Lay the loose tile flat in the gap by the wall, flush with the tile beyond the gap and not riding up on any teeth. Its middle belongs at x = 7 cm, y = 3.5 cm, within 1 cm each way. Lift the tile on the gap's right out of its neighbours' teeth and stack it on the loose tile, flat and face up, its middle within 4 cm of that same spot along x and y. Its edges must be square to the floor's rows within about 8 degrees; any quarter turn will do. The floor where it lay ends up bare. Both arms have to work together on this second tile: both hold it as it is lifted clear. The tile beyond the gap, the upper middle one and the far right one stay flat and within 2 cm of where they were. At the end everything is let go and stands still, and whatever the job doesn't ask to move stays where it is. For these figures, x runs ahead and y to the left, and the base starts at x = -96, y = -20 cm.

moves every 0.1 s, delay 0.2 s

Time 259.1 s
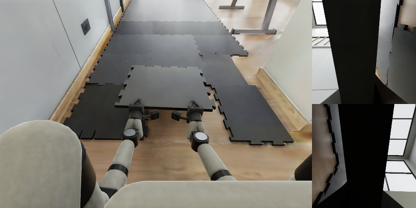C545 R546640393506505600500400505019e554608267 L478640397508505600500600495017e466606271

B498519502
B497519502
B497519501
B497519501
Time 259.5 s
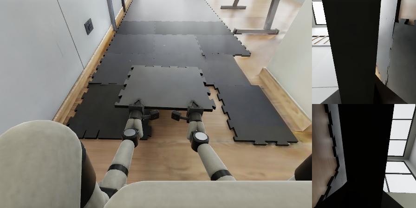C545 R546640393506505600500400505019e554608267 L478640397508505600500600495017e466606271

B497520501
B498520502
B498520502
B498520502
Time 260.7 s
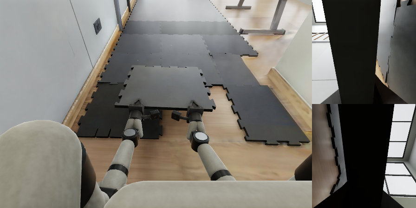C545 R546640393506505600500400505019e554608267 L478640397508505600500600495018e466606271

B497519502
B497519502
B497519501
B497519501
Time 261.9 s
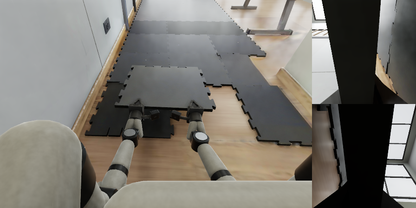C545 R546640393506505600500400505019e554608267 L478640397508505600500600495018e466606271

B498520501
B498520501
B498520501
B497520502
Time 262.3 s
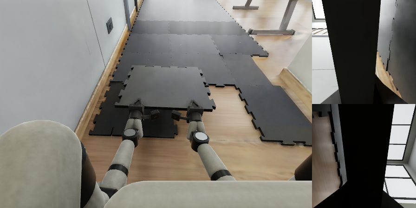C545 R546640393506505600500400505019e554608267 L478640397508505600500600495018e466606271

B497519502
B497519502
B497519502
B498519501
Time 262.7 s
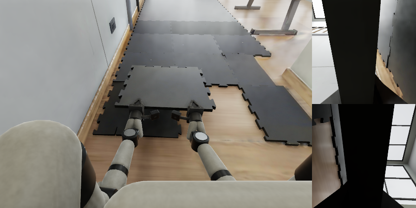C545 R546640393506505600500400505019e554608267 L478640397508505600500600495018e466606271

B498520501
B498520501
B497520502
B497520502
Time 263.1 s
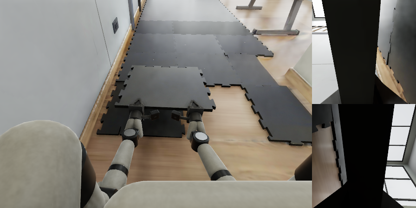C545 R546640393506505600500400505019e554608267 L478640397508505600500600495018e466606271

B497519502
B497519502
B498519501
B498519501
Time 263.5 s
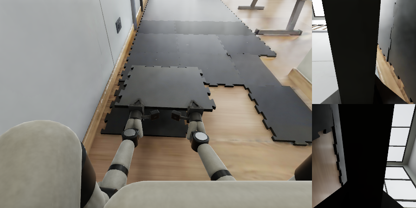C545 R546640393506505600500400505019e554608267 L478640397508505600500600495018e466606271

B498520501
B498520502
B497520502
B497520502
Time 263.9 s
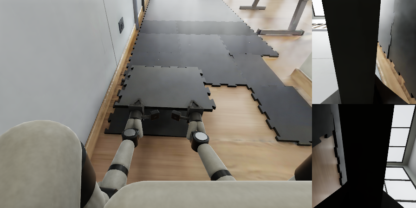C545 R546640393506505600500400505019e554608267 L478640397508505600500600495018e466606271

B497519502
B497519501
B498519501
B498519501
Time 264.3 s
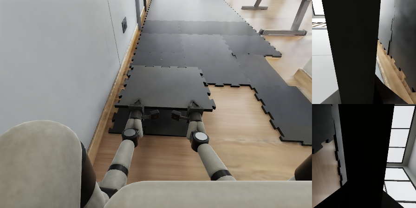C545 R546640393506505600500400505019e554608267 L478640397508505600500600495018e466606271

B498520502
B497520502
B497520502
B497520502
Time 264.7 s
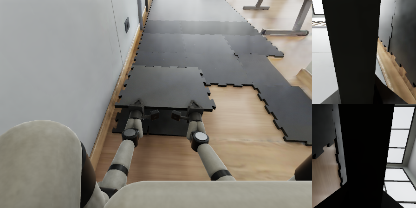C545 R546640393506505600500400505019e554608267 L478640397508505600500600495018e466606271

B498519501
B498519501
B498514501
B498510501
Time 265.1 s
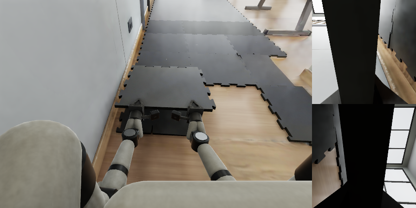C545 R546640393506505600500400505019e555608267 L478640397508505600500600495018e467606271

B498505501
hold
hold
hold
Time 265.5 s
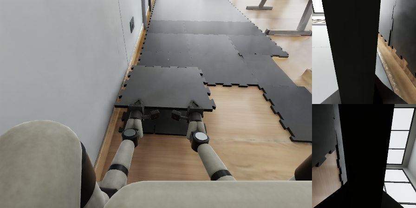C545 R546640393506505600500400505019e554608267 L478640397508505600500600495018e466606271

R499504498496500501490 L499504499495501500490
R498508496491500501490 L498508497491501500490
R497512493488501501490 L498512495488501500490
R497515491488501501490 L498515493487501501490
R498516493492501500490 L499516495492501501490
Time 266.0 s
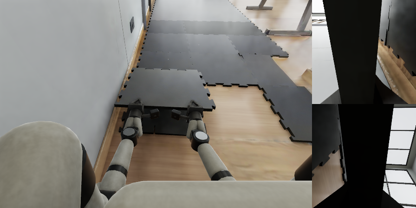C545 R545642392507516599501401516019e555609265 L477642397508516598499599484018e465606269

R499513497 L500514497497500500490
R500505500 L501507500
R500501502 L501503502
R501501504 L501502503
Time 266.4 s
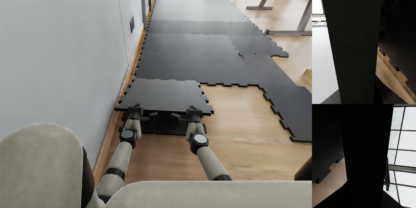C545 R545648390507522597501402522019e555609263 L476648395509522597498598478018e464607268

R500503503 L500504501
R500505502 L500505501
R500506501 L500507501
R501507501 L500508500
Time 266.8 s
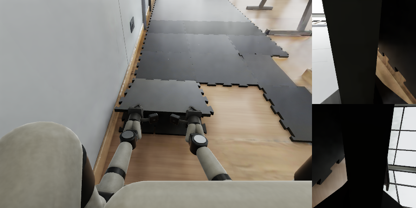C545 R545650390507520598501402520019e554609265 L476650395509521597499598479018e465606270

R501506501 L501506500e507500502
R501504501 L501505499e507500500
R501503500 L501504499
R501502499 L501504499
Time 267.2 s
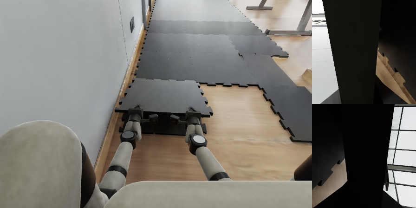C545 R545650391507520598501402520019e554608266 L476650396509520598498598480018e466606271

R501503499 L501504499
R501502500 L501504498
R501502500 L501504498
R501502499 L500503499
L500503499
L500503499
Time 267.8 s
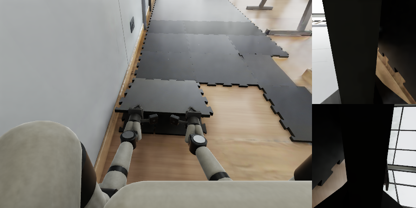C545 R545651391507520598501402520018e553608266 L476651396509520598498598480018e466606271

L500503499
L500502499
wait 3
R500500500500500500540 L501501499499500500540
R501500500500500500540 L501501499499500500540
R500502499499500501540 L502502499499501499540
R497509496497499501540 L503508496498501498540
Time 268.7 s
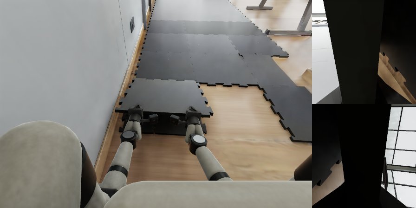C545 R546648392508517598500402517053e554608266 L476649397507519598497598482051e466606271

R495510495497499502528 L503509496498501498530
R496508496498499501514 L502506496498501499517
R496505497 L502504497
R496504498 L503503498
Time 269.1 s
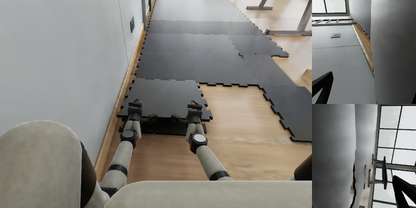C545 R546650391508519598501402519090e554608267 L475650396508520598498598481087e466606272

R497504498 L504502499
R498503498 L503502499
R498501498 L502501499
R498500499
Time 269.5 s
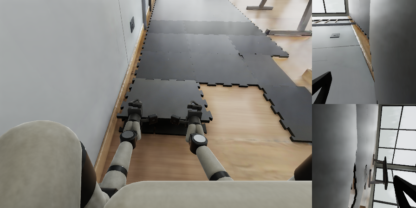C545 R546650391508519598500402519090e554608267 L475651396508520598498598480087e466606271

R498506498495499501500 L501505499495500500500
R498510498491499501500 L500510498491500500500
R499513498489500501500 L499511498490500501500
R499513498489500501500 L500511497490500501500
R499517497489500501500 L500515497490500501500
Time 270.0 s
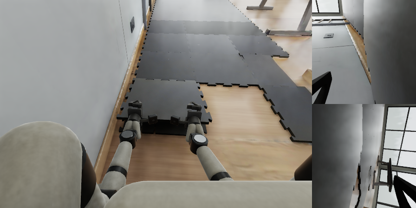C545 R545653391507528596501404528090e554608266 L475653396508529595498596471088e466606271

R500519497490500501500 L501517498490500501500
R501520498490501501500 L501518499491500501500
R502520499490501501500 L501517500491500501500
R502518500490501501500 L500517500491500501500
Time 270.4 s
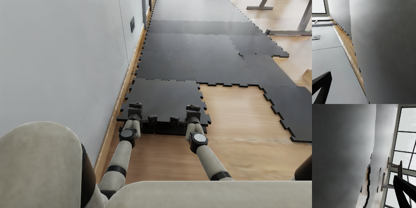C545 R544661390506541591502409541090e554608267 L475660395508543590496590458088e466606271

R503516501490501500500 L501516500491499500500
R504513502491501500500 L501512500492499500500
R504510501492501500500 L501510500493500500500
R504509501493501501500 L500509499493500501500
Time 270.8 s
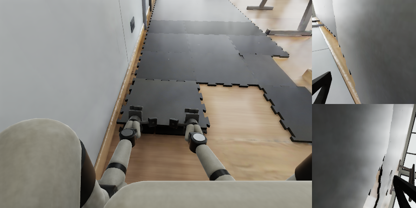C545 R544667389505551586503414551090e554607268 L475666394507552585495586448088e466605273

R504509501493501501500 L500509500493499501500
R504510500492501500500 L500511498493499501500
R504509500492501500500 L500509499493500500500
R504506498493501500500 L499506497494500500500
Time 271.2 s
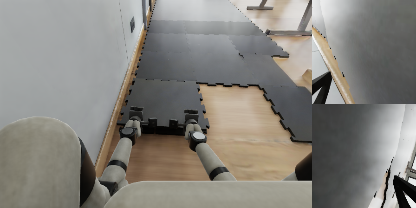C545 R544671388505559580503420559090e554607270 L475670394507560580495580440088e466604275

R504502496494501501500 L499503495495499501500
R503501495494501501500 L499502493495499501500
R503503493494501500500 L500504491494500501500
R502505489495501499500 L499504489496500500500
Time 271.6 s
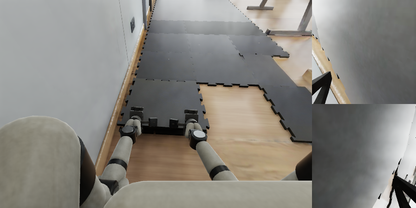C545 R544671388505564577505423564090e555607270 L475670393507564576495577436088e466604275

R502504487 L498503488
R502504486 L498503487
R501504486 L498504486
R500500500500500500500 L500500500500500500500 B500500500
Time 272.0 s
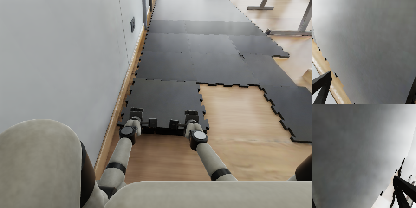C545 R544672384505566575505425566089e555608267 L475671389507566575495575434088e465606272

R500500500 L500500500
R501494507 L499496502
R502494513 L500496501
R502495512e498496511 L500497501
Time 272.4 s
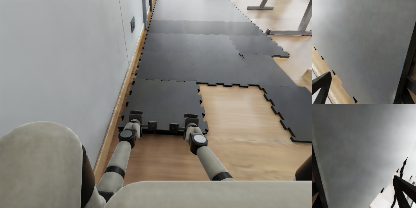C545 R544674382505567575504425566089e556608266 L474673387507567573494574433088e464606270

R501494513e498495512 L500497502
R502494512 L500497502
R502496514e496494514 L500497502
R503493515e497495513 L501495503
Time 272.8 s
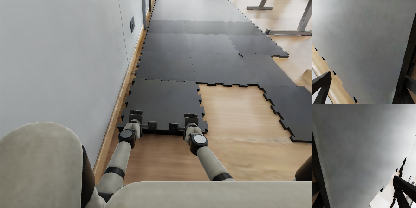C545 R544674382505566575503425566089e556608266 L474673387507568573494573432088e464606269

R503494514 L501496503
R501493512e497496510 L500498501
R503492509499502501500 L498498501500499500500
R502487505499502501500 L496498499500498501500
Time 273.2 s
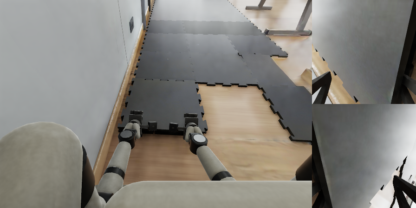C545 R544674384505567574504426567089e556608266 L475673387507567574494574433088e464607269

R501488500 L496499495
R500492496 L498502489
R500496496 L499506489
R499500494 L499509487
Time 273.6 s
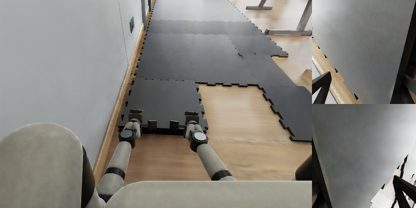C545 R545671383505567574506426567089e556608265 L474670387506565576496576435088e464607267

R499500493 L498509486497501501500
R500499493 L499508487497501501500
R500499493 L498508487497500501500
R500498494 L499509486497500500500
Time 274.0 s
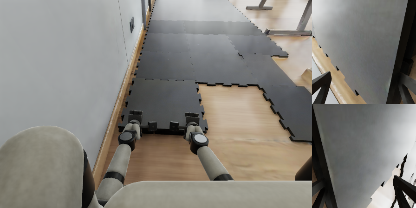C545 R544672381505567574506426567089e556609263 L474670385506565576495576435088e464608265

R500500500 L500500500500500500500 B500500500
R500500500500500500500 L500500500
L500503497
R502502505 L500504496
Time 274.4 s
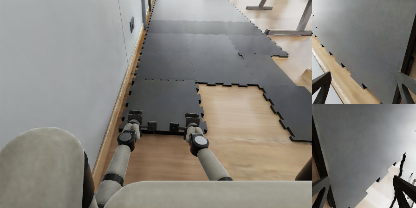C545 R544671380505566575506425566089e556609262 L474668385506564577495577436088e463608264

R502502505 L499509493
R502501504 L499509493
R503502503 L499510493
R503502502 L500509493
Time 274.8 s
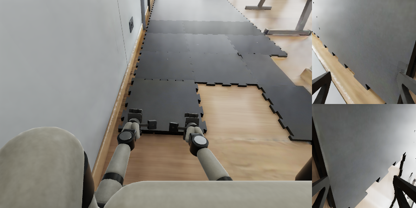C545 R543671381505566575506425566089e556609262 L474667386506563577495577437088e463608264

R503502502 L500507495
R504502502 L500505497
R504502502 L500504497
R504503499 L499504496
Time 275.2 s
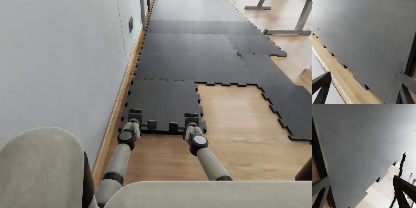C545 R543671381505566575506425566089e556609262 L474668385506564577495577436088e463608264

R505505495 L499506494 B502500507
R507506493498501498500 L499507493 B502500509
R507507491498501498500 L498507493499500500500
R505508491497501499500 L498505495
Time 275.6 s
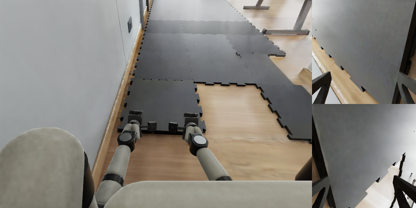C545 R543671381504565575505424565089e556609262 L474670384506565575496576435088e464608263

R503510489496500499500 L498504496499500501500
R503521481494500499500 L498505495
R502523480493500499500 L498505495
R502524480493500499500 L499503496
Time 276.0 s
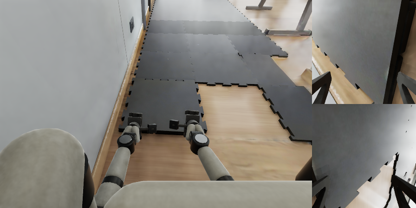C545 R543666382504562578505422562088e557609262 L474672382505566574495575434088e463609262

R502522483493501499500 L499501498
R502520484494501499500
R501520484494500499500
R501521484494500500500
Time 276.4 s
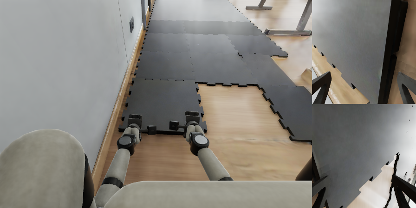C545 R544667381505563577505422563088e557610261 L473673381505567574495574433088e463609262

R501516488495500500500
R501510493497500500500
R501504497
R501502499
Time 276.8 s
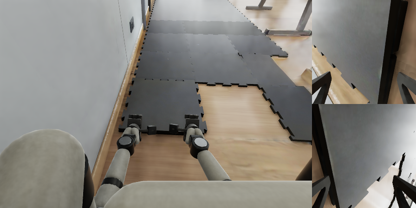C545 R543671378505566575505425566088e557610260 L473673381505567574495574433088e463609262

R501501499
hold
hold
hold
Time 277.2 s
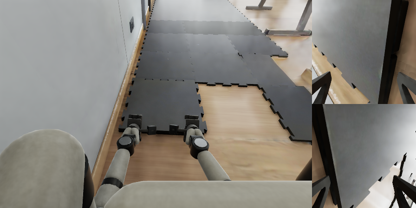C545 R544672378505567574504426567088e557610259 L473672381505566575495575434088e463609261

hold
R502492499 L499492500
R503485499 L498484499
R502480500 L497481499
R500479499 L497482498
R499476498500498500500 L497480497497501499500
R501472499500497499500 L497475499498503499500
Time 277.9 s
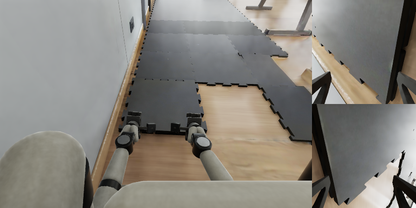C545 R545666377505567574505426567088e559610257 L472665381505565576494576435088e461609259

R502470501500496499500 L496472501499504500500
R501469502501495500500 L497472500499504500500
R499470501500495500500 L495473499498503500500
R500471500500495500500 L494473500498503500500
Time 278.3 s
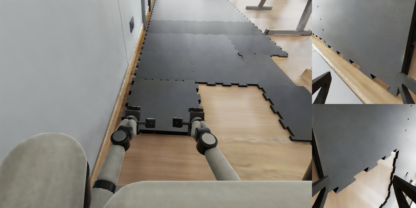C545 R546653377502567574501426567088e564610254 L473653381510566574491575435088e457609256

R500482500500497500500 L496483500
R500493501 L497494500
L498501499
L498501499
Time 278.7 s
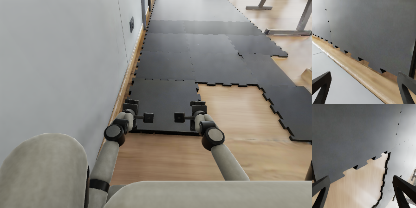C545 R546647377499567574499426567088e566610253 L472647381511566574489575435088e455608255

L498501499
L498500500
hold
hold
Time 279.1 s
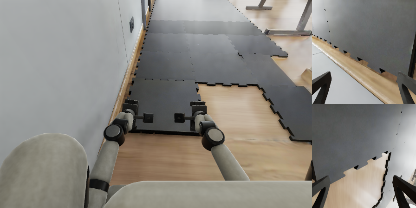C545 R546647377499567574499426567088e566610253 L472648381512567573489574434088e455608256

hold
hold
hold
hold
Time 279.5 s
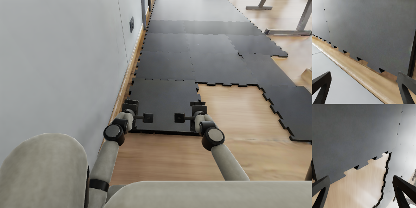C545 R546647377499567574499426567088e566610253 L472648381512567573489574434088e455608256

hold
hold
hold
hold
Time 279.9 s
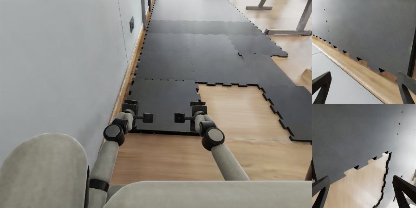C545 R546647377499567574499426567088e567610253 L472648381512567573489574434088e455608256

hold
hold
hold
hold
